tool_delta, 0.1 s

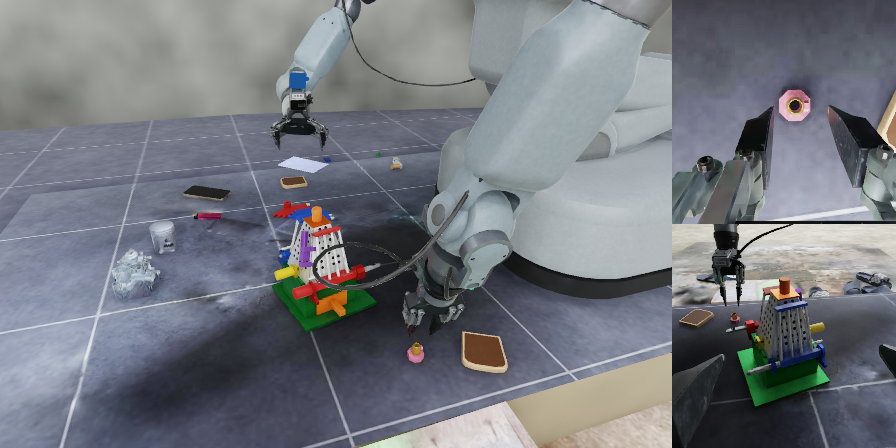R -82 322 968, 13 30 -95, -98 -8 -16, 101. L 151 519 559, -6 94 34, 99 0 16, 36. Camera 584, 0 48 88, 100 0 0

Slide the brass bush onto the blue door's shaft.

R500500500500500500501 L491501515500500500499
